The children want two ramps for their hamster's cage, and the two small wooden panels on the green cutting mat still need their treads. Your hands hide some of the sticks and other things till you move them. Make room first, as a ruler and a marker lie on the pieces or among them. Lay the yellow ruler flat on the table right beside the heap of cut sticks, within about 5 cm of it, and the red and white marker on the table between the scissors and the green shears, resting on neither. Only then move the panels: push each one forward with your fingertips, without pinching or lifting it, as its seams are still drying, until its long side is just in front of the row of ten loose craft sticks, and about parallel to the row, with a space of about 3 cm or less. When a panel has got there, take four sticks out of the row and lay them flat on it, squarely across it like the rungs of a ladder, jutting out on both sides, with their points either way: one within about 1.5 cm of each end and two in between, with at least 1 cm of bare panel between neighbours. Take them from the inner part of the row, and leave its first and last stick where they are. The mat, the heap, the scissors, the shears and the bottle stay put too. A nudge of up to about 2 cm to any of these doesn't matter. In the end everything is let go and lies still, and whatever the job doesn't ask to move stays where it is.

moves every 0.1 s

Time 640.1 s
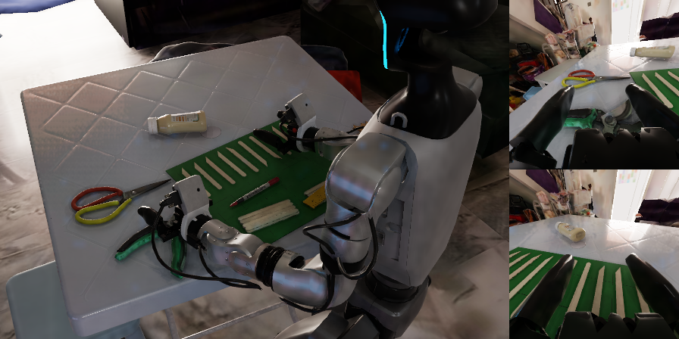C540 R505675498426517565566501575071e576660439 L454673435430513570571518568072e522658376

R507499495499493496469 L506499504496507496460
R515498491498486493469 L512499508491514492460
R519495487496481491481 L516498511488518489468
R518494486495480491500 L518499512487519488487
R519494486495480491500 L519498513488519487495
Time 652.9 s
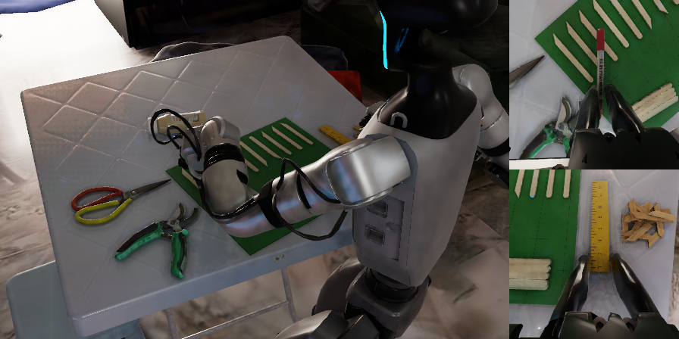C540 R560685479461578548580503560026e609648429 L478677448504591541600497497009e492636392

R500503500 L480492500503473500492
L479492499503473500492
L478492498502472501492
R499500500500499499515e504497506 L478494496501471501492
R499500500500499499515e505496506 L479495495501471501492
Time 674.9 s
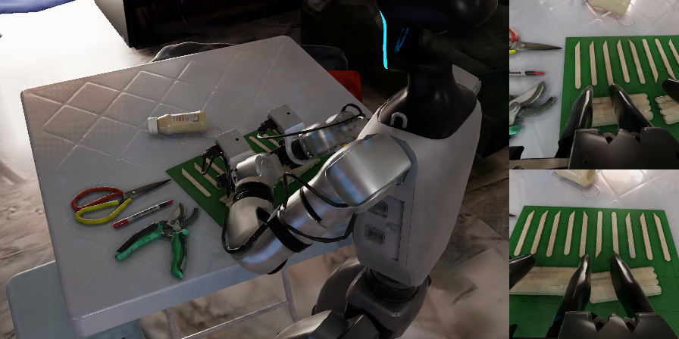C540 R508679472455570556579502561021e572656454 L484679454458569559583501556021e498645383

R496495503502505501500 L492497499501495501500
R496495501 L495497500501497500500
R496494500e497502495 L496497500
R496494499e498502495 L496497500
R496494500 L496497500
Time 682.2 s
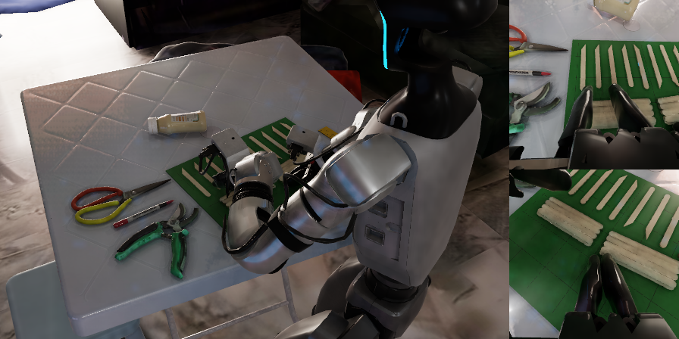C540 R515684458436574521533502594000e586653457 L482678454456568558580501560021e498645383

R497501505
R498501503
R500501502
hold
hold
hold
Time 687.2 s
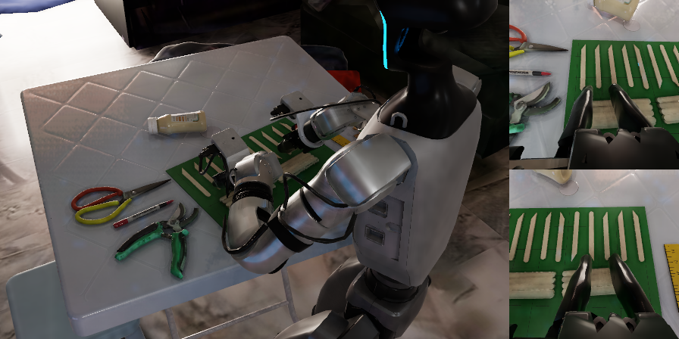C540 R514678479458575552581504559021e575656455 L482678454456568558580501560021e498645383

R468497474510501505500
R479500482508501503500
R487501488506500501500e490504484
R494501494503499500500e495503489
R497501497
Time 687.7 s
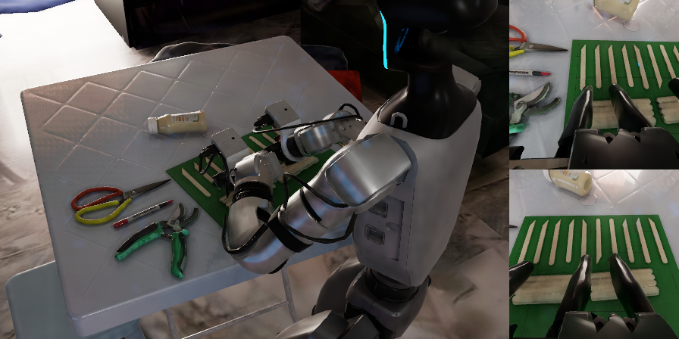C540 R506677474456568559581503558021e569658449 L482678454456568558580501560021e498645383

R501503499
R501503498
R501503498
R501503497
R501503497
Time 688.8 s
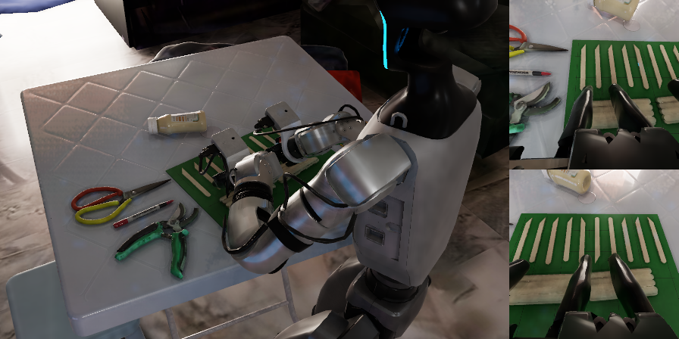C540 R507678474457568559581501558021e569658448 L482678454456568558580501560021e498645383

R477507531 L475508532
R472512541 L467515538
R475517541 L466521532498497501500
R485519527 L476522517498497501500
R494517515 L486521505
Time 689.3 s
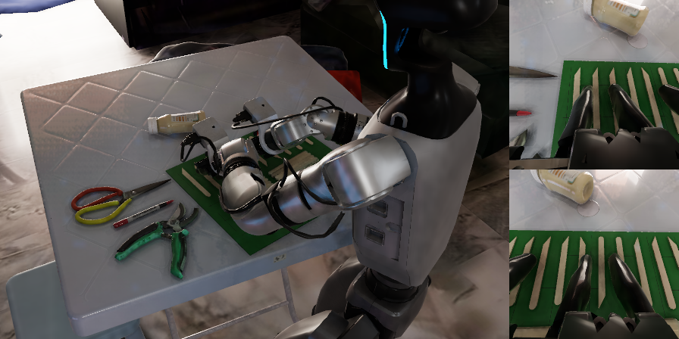C540 R496683486456569558581501559021e561653455 L472683469456568558580500560021e498641398

R500510507 L493513498
R499503503 L498505500
R501503501500500499479 L500503499499501501479
R502503501500500499479 L500503499499501501479
R501503499499500499490 L501503499499501501490
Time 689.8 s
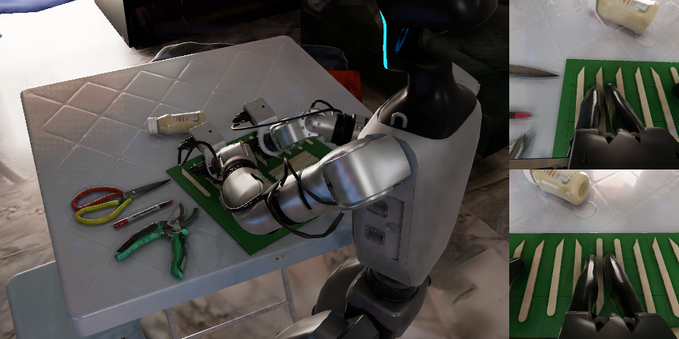C540 R496684488457567560582501558008e560653455 L471685469455568558579500561008e499641399

R500502499499500500493 L500503499499501500493
R501502499499500499493 L500503499498500500493
R501502500499500499493 L500503499498500500493
R501492498 L502492498
R502481498 L504482498
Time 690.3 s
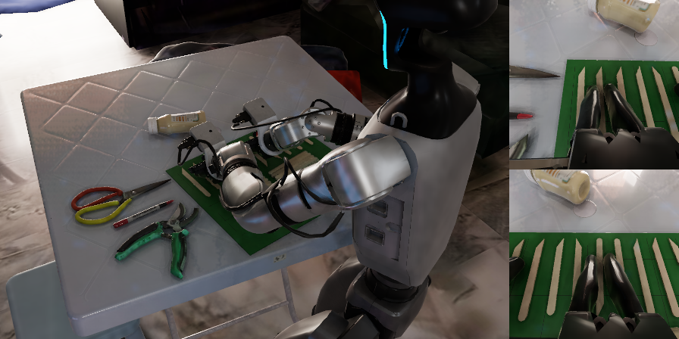C540 R496684487457569559581500558008e560653455 L471684468454569557580503561008e499641399

R501482498 L504483499
R497485500500500503493 L502486504
R497490502501501503493 L500491505503500499493
R496490503501501503493 L499493504
R497491503501501503493 L499493504
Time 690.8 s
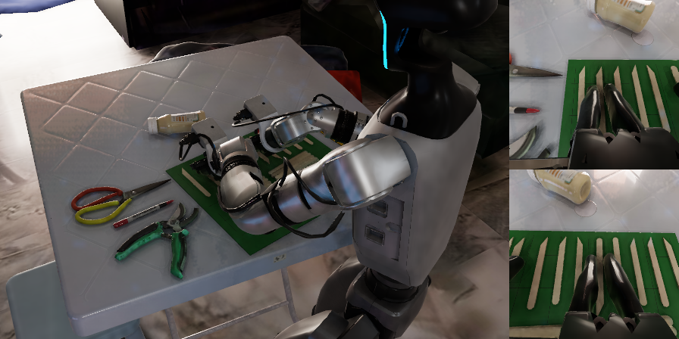C540 R497682487458570558581500559008e560653455 L472682467455570556580503560008e498640398

R497491503501501503493 L499493504
R497493502 L499494503
R498495501 L499496502
R499497501 L500498501
L500499501
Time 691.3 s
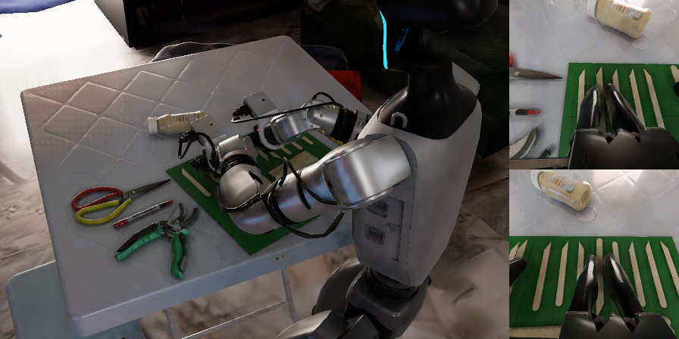C540 R496680487457568559581501558008e560653456 L472680468455569557580501560008e497640397

hold
hold
hold
R508500485500497500493 L507500483
R515499469500494500493 L515500467500499500493
R521500458501492500493 L522499458
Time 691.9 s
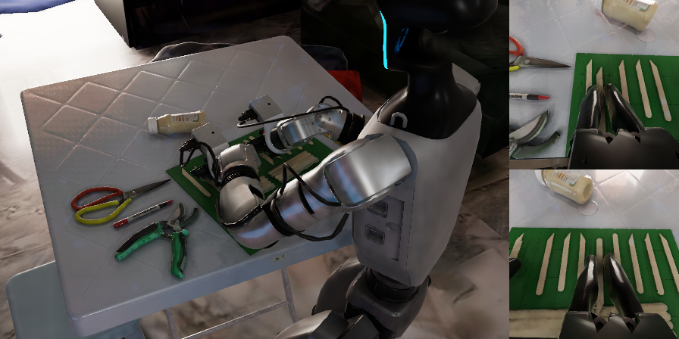C540 R500680482455568558580502560008e564655453 L474681460454569556578502562008e497643391

R522499457501492500493 L529497462
R523501461501494500493 L528498466
R524502464501497500493 L529500468
R516505477 L520503482
R507507490 L510506492
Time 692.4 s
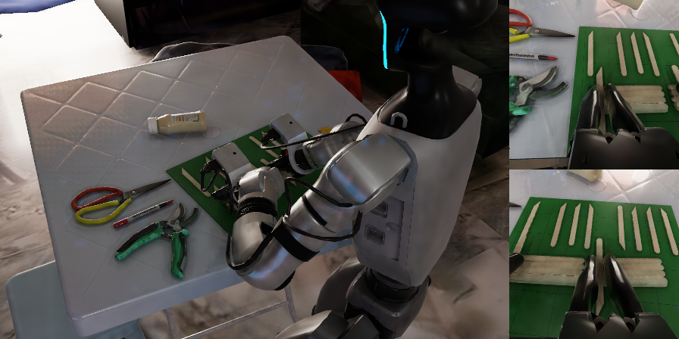C540 R508681468451568555576502565008e574659447 L483681447455568557579501561008e500646376

R502507497 L504507499
R503507499 L503507498
R503506499500500499515 L502506497499499500514
R503505499500500499515e502502494 L502505497499499500514
R503505498500500498511 L502505497498500500511
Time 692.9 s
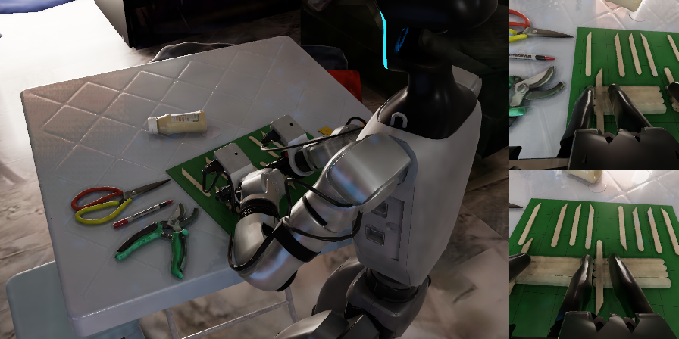C540 R508682467451567555576502565020e574659446 L484682448455567558579500561020e501647376

R504504499 L502505496
R502503500 L502505497
R501502499 L501503498
L500502499
R499493500 L499493501
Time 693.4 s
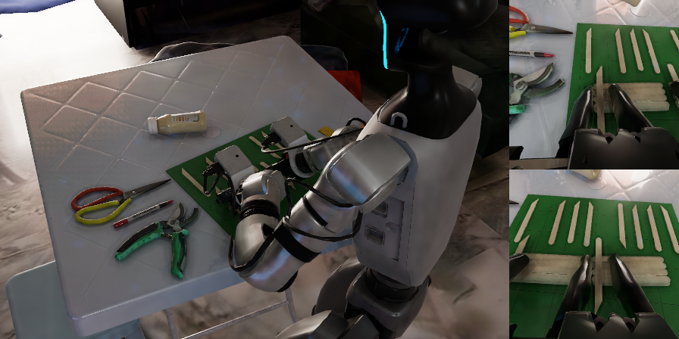C540 R509682467452568556576501565021e574659445 L484683447455568557579501561020e501647376

R498484502 L498484503
R498485502 L499484503
R498491500 L500489503
R499498499 L500496501
R498498499 L499497502
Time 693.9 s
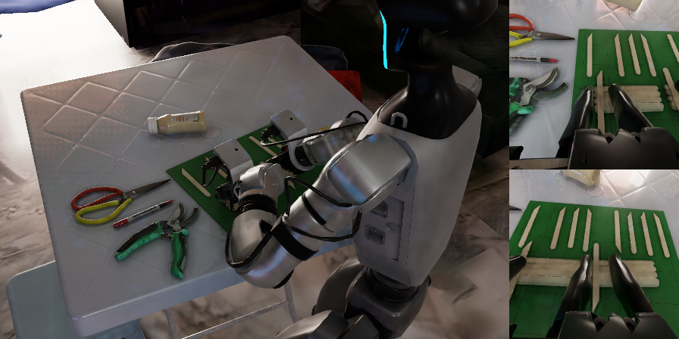C540 R509679469453568557576500565021e573659446 L484680447454569556579502561020e500646377

R498498498 L499496502
R498498499 L499496502
R498498499 L500497501
R499499499 L500498501
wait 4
R502502519499502500500 L503501520
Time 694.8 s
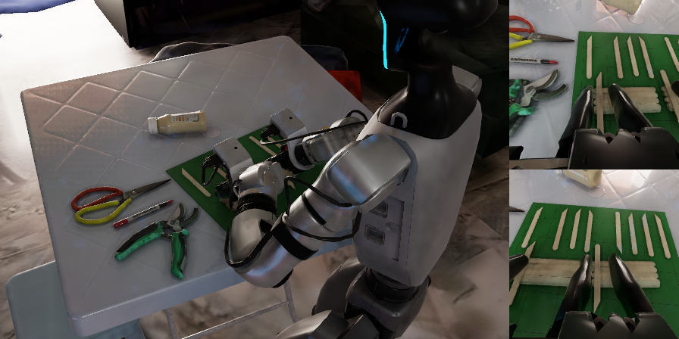C540 R508678469452567556576501565021e572659447 L483678448454568557579501561020e499645379

R505503539499504500500 L505503540
R501506551499505500500 L501508550
R496508550499505500500 L491514543497499501500
R486510545499504500500 L480516537497498501500
R480512542499503500500 L473516534
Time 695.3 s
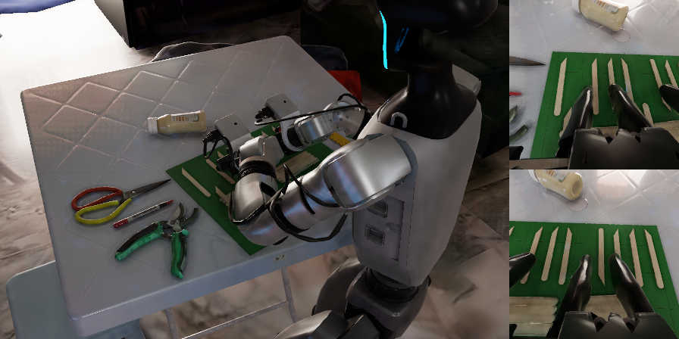C540 R505680486453568556579503562021e570656455 L482680469456568559580499561020e501644397

R485515529 L477518520
R495517519 L485520507
R501511509 L494514500
R500503506 L498505500
R502503503501500498479 L501502500499502502479
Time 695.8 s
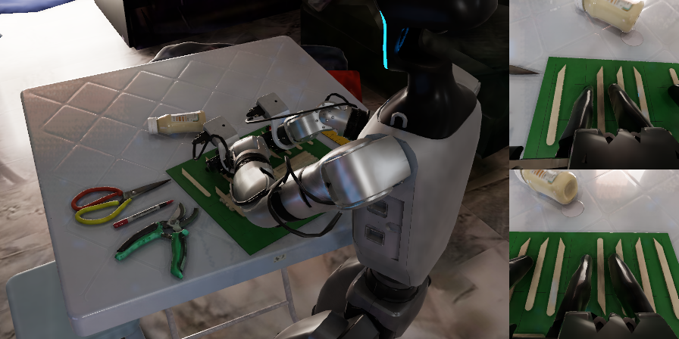C540 R502684492454568557580504560015e567654457 L477685473454568557578500563015e502642403

R503503502501500498479 L501502500499501502479
R502503501501500498490 L502503500499501501490
R502503501500500498494 L501502500499501501493
R502503501500500499494 L501502500499501501493
R502503501500500499494 L501502499499501501493
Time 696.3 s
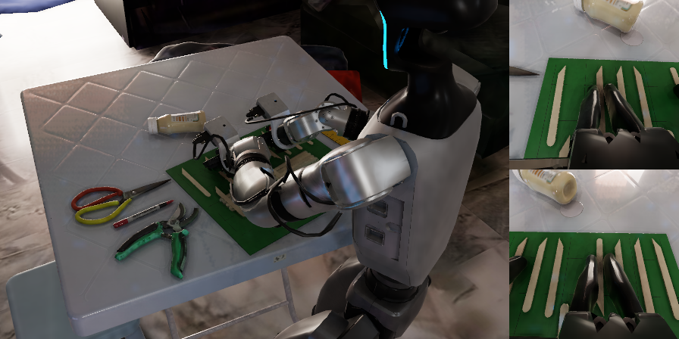C540 R502684492454568558580503560007e567654457 L477685473454568557579501562008e502642403

R502492499 L501492498
R502482498 L503481498
R501483498 L503483499
R498486500 L502487502
R497492502 L500492503
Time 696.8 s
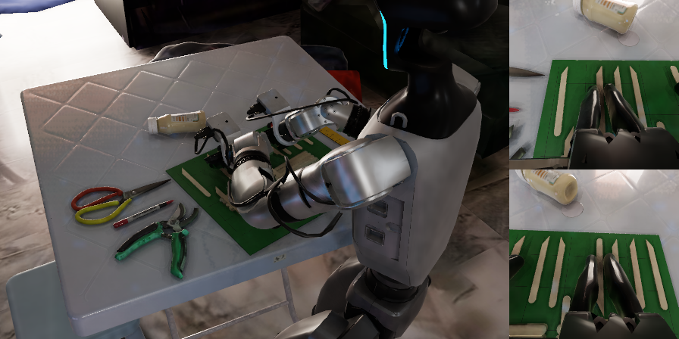C540 R503682491456569557579500561007e566654458 L478682472454569556579503561008e501642402

R497493502 L499493503
R497493502 L498494503
R497493502 L498494503
R498494502 L499495502
R499496501 L500497501
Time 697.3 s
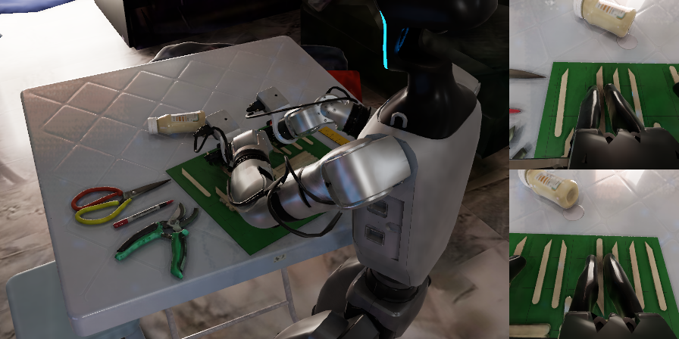C540 R502680492455568558580501561007e566653458 L478680473454568557579502561008e500641402

R499498501
hold
hold
hold
hold
R508501485500498500494 L507500484
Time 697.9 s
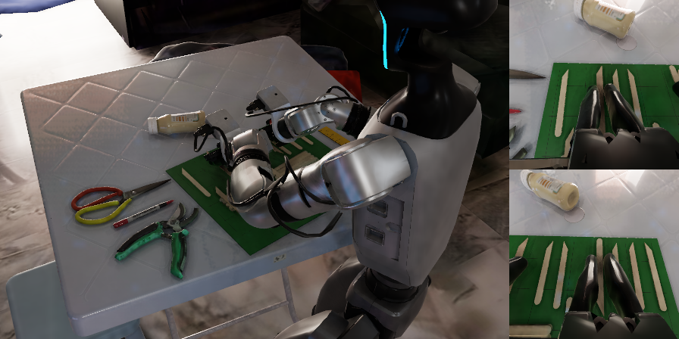C540 R503680492455568558580502560007e567654457 L478680472454568557579502561008e500642400

R515500470500496500494 L515500467500499500493
R520499458500494500494 L523499459
R519497457500493501494 L529497462
R521499461500495501494 L529497466
R522502464500497501494 L529500468
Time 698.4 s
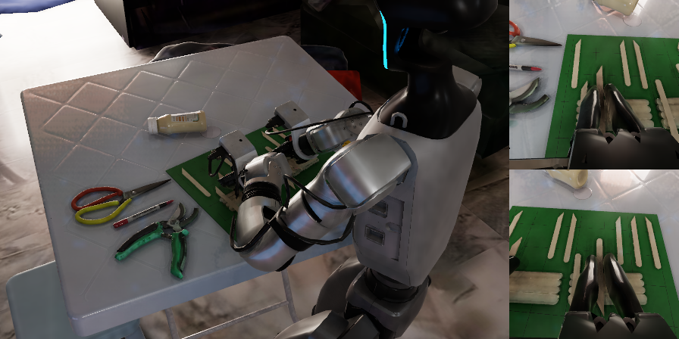C540 R512681476452569555576502565007e576658451 L486681455453568556578502563008e501648385

R514505477 L522504482
R506506489 L512508493
R501505496 L504507499
R502505497 L503506498
R502504498500500499515 L503505498499500499514
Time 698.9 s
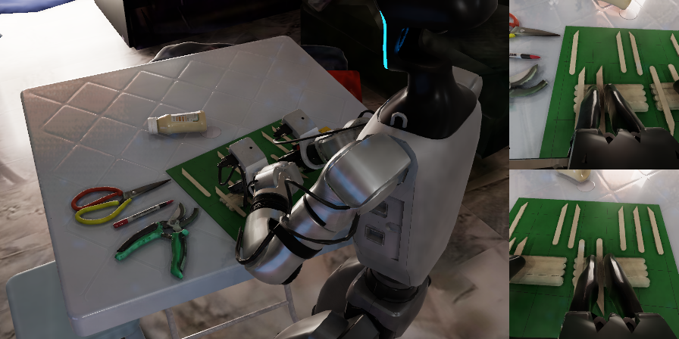C540 R514682473450567555576503565008e580658447 L490682452453567557578501562009e503649381

R502504498500500499515 L503505498499500499514
R502504498500500498512 L503505498499500499511
R502504497 L503505498
R502503498 L502504498
R502502499 L501502499
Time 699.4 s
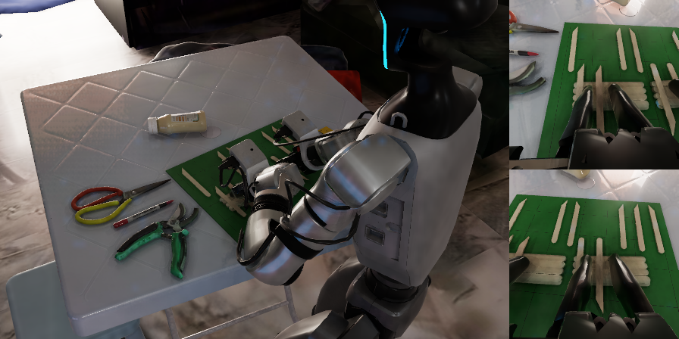C540 R514682472451568555576502565021e580658447 L491683451454568557578501562020e503649381

hold
R499492501 L499492501
R497483503 L497484503
R497484502 L498485503
R498492500 L499491502
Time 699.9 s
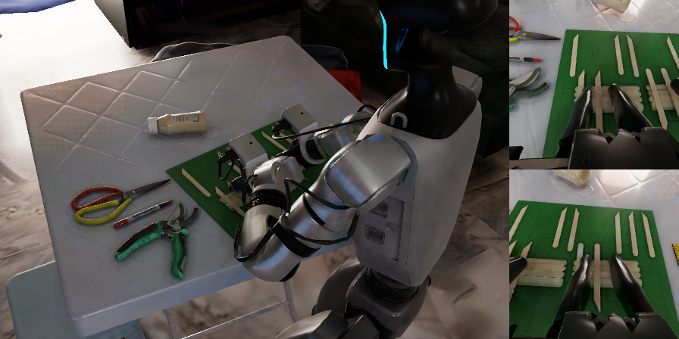C540 R514679473452568556576500565021e578658448 L490680452454568557579502562020e502649382

R499498499 L500497500
R499498499 L499497501
R499498499 L499497501
R498498499 L499497501
R499499499 L500498500
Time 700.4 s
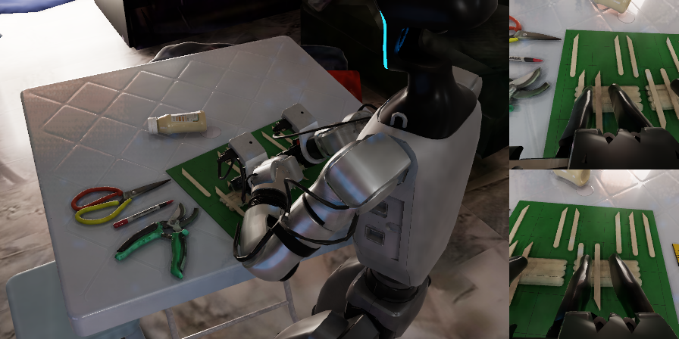C540 R514679473452568556576500565021e578658448 L490679452454568557579501562020e502648382

L500498500
hold
hold
hold
R502501520500502501500 L502501521
R505503539500504501500 L504503543
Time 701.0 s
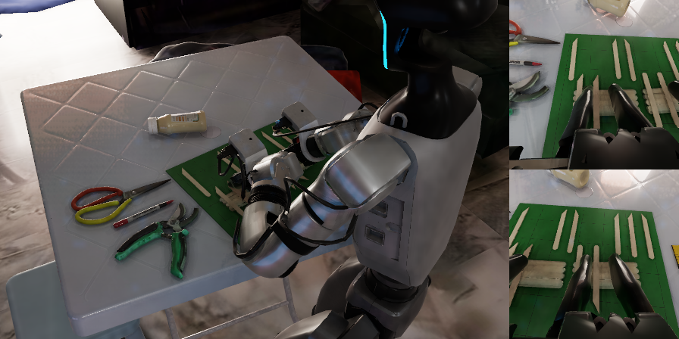C540 R514678476452567556576501564021e578658450 L491678457454567558579500562020e502648385

R501506550500505500500 L500508552
R496508549499505500500 L491514547
R486510544499504500500 L479516539
R482512542499503499500 L472516536
R486514529 L476518521
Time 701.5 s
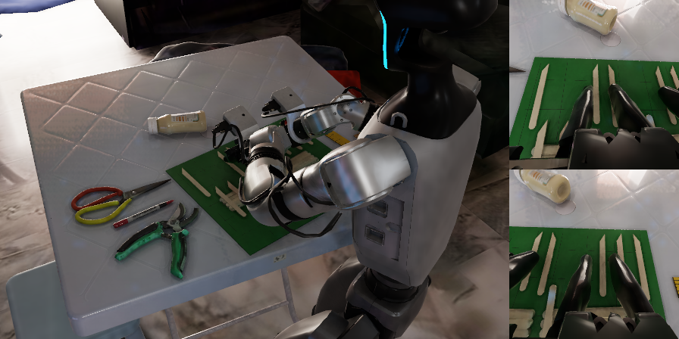C540 R509682494453568556579503562021e574654458 L486681477455568558579500561020e504643405

R496517518 L485520508
R501511508 L493514500
R500504505 L497505501
R502504502501500498479 L500502500499502502479
R503504502501500498479 L500502499499502502479
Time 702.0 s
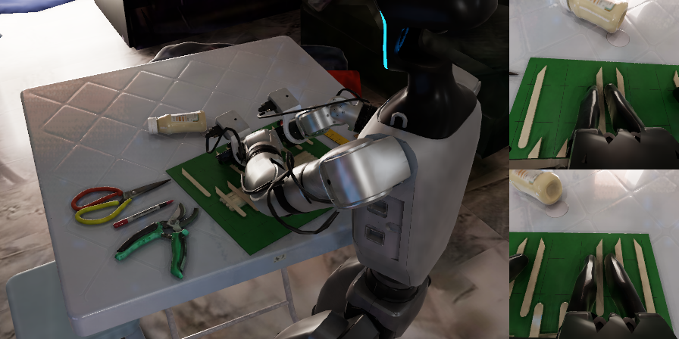C540 R508684497454568558580503560009e572653459 L483685478454568557578500563009e506642408

R502503500500500499490 L502502500499502501491
R502503500500500499493 L502502500499502501493
R502503500500500499493 L501502500499501501493
R502503500500500499493 L501502500499501501493
R502493498 L501492499
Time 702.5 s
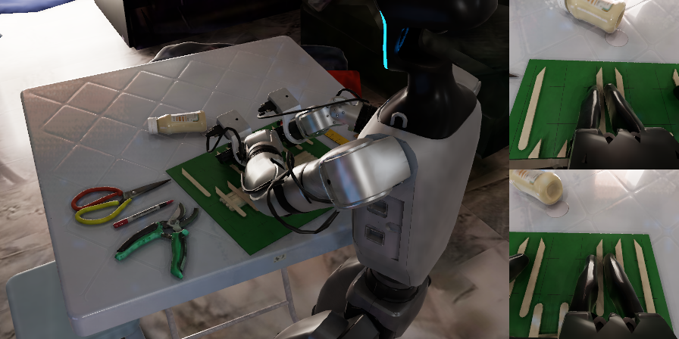C540 R508684497454567558580503560008e572653459 L483685479454568557579501562008e506642408

R502482497 L502481497
R501483497 L503482499
R497485500 L503487502
R496490502 L500494503
R496490502 L500495503
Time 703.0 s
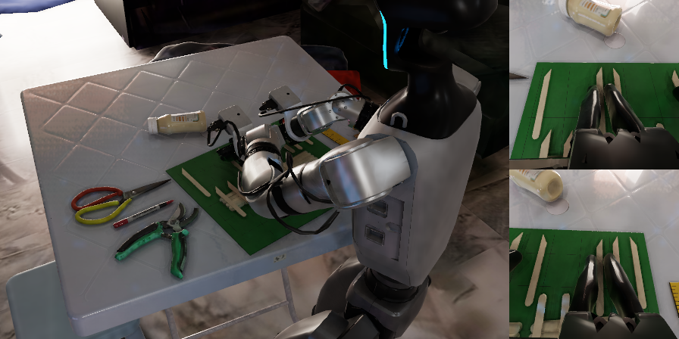C540 R509682496456570557579500561008e572653459 L484681477454568556579504561008e504641407

R496490502 L499495503
R496491502 L499495503
R497493502 L499496502
R498496502 L500497501
R499497502 L500498501
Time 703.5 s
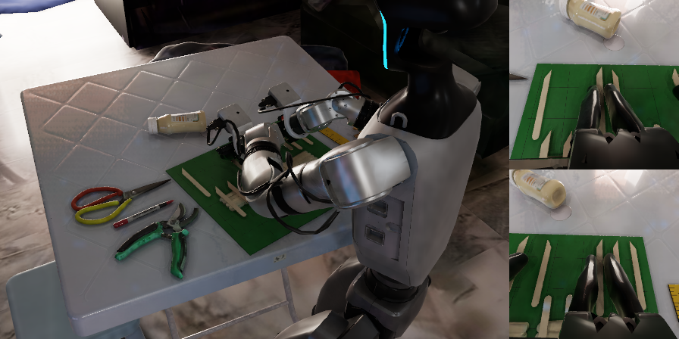C540 R508680496455568558580502561008e572653460 L484681478454568557579502561008e504641407

hold
hold
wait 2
R507500485500498500493 L508500484
R515500470500496500493 L516500468
R520500460500495500493 L524499459
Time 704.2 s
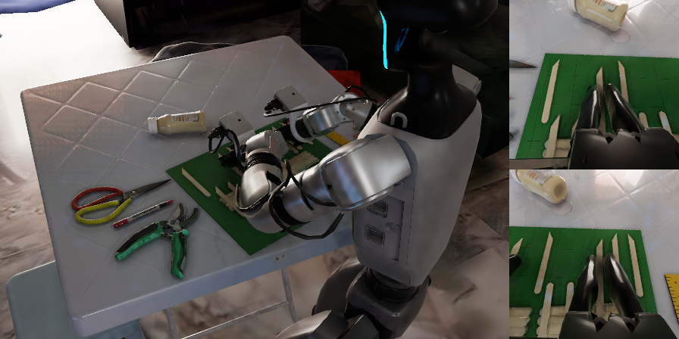C540 R512680491454568557579502562008e576655457 L486681470453568556578502563008e503645400

R519499459500494500493 L528496461501501500493
R521501463500496500493 L530498465
R523503465 L531501467
R515506477 L522505480
R505507489 L512508492
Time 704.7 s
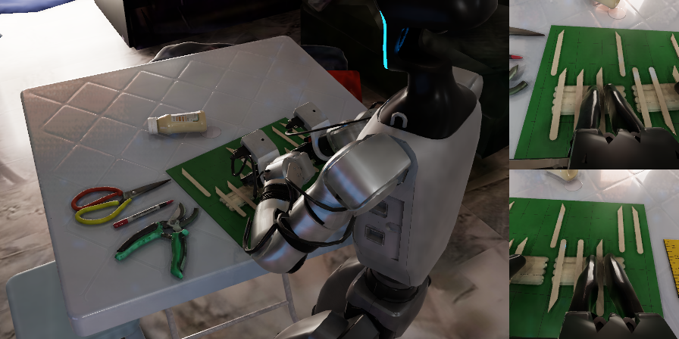C540 R520681478451568555576503565008e586657450 L496682457454568557578501562008e505651387

R500507497 L503507498
R502507498 L502506498
R503506498500500498515 L502505497499501500514
R503505497499500498515 L502505497499501500514
R503505498500500498511 L502504498499500500511
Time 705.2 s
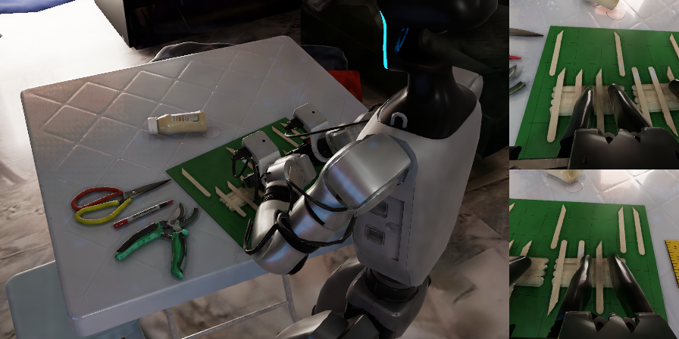C540 R519682478451567555576503565020e586657449 L496682457454567558579501562019e506651387

R503505497 L502504497
R503505498 L501504497
R502503499 L501502499
hold
R499492501 L499492501
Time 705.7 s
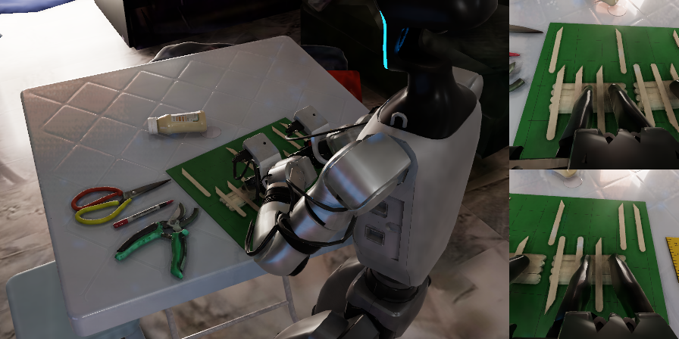C540 R520683477452568555576501565021e586657449 L496683457453568557578502562020e506651387

R498483503 L498483503
R497484502 L499485504
R498491500 L500491502
R499498499 L501497501
R499498499 L501497501
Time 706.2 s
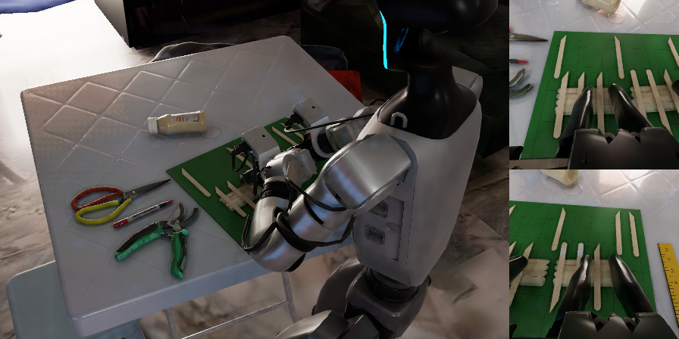C540 R520679478452568556576501565021e584657450 L496679457453568557578503562020e505650388

R499498500 L500498501
R499498499 L500498501
hold
hold
hold
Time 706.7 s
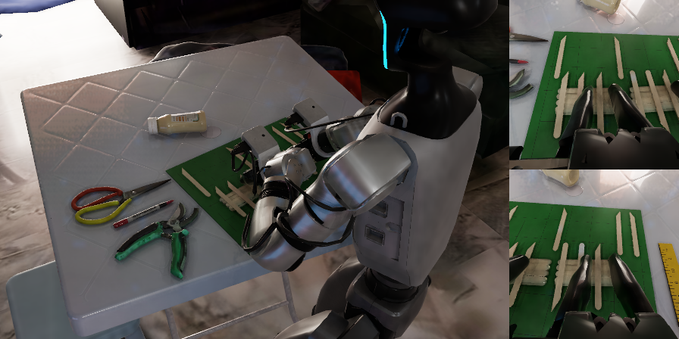C540 R520679478452568555576501565021e584657451 L496679457453568557578502562020e505650389

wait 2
R503501520500502500500 L503502520500501500500
R506503539500505500500 L505503540
R503507550499506500500 L501508550499501500500
R497509548498506500500 L491513545
R487510543498504500500 L479516538497499501500
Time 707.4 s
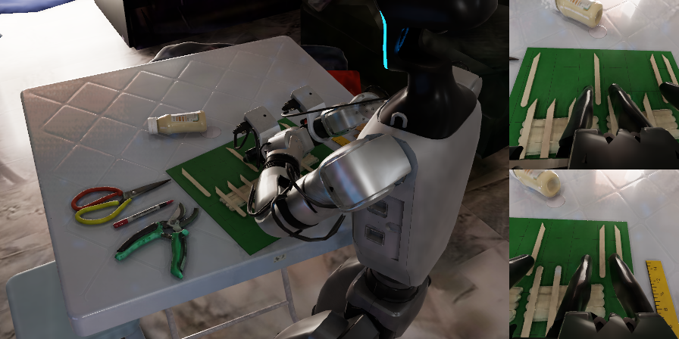C540 R519680493454568557579502562021e583654457 L497679476456567559580500560020e507646403

R482512541 L472516534
R488516528 L475518519
R497519516 L484519507
R502513506 L492513500
R501505504 L496505500
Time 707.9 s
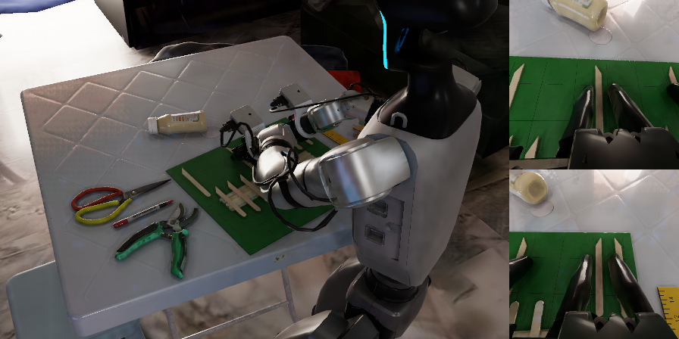C540 R514684502454568557580503560021e577652461 L490685483455568558579500562020e510641412

R502504502501500499479 L498503499499501502479
R502504501500500499479 L499503498499501502479
R501504500500500499490 L499503498499501502491
R502504500500500499493 L499502498499501502493
R502503500500500499493 L499502498498500501493
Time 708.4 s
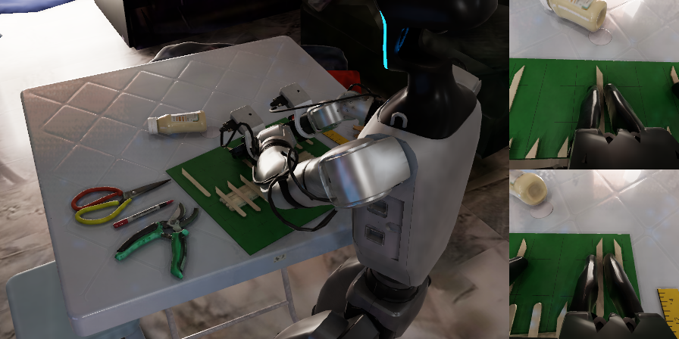C540 R514684502454567558580503560008e577652461 L490685483455567558579501561008e510641412

R502503499500500498493 L500502499499500500493
R502493498 L500492498
R502482497 L501481497
R501483497 L503482499
R497485500 L505487503
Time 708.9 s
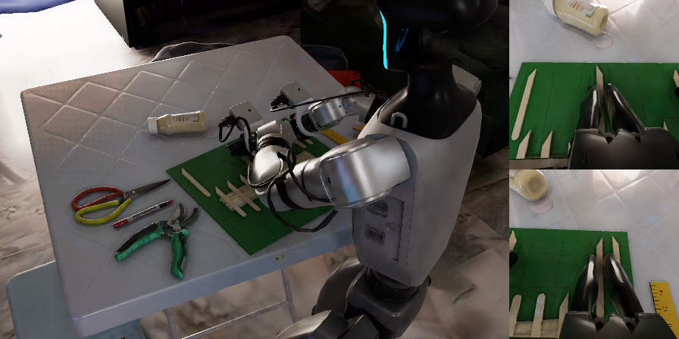C540 R516683501457570557580500560008e577652461 L489682482454568557580503560008e508641411

R496489503501500504493 L504494504
R496490503501500503493 L502495504
R496490503501500503493 L502496503
R496491502501501503493 L501496503
R497493502501500503493 L501496503
